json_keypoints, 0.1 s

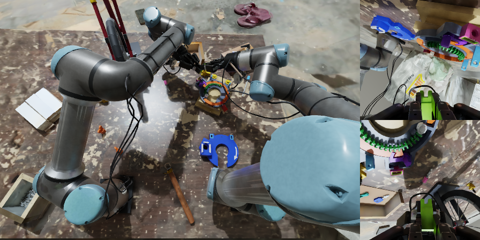R 564 -120 222, 35 73 -59, -72 61 33, 20. L 567 -102 195, -68 -73 -11, 72 -62 -33, 19. Camera 82 12 780, 36 -3 -93, -1 -100 2
{"right": {"points": [521.9, -207.2, 292.5, 578.8, -132.3, 215.4, 549.9, -107.6, 228.6]}, "left": {"points": [648.6, -14.9, 208.1, 581.6, -114.5, 188.5, 553.4, -90.3, 201.4]}}

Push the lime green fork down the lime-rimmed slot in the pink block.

{"right": {"points": [521.9, -207.2, 292.5, 571.6, -126.1, 218.7, 557.2, -113.8, 225.3]}, "left": {"points": [648.6, -14.9, 208.0, 575.9, -109.6, 191.2, 559.2, -95.2, 198.7]}}
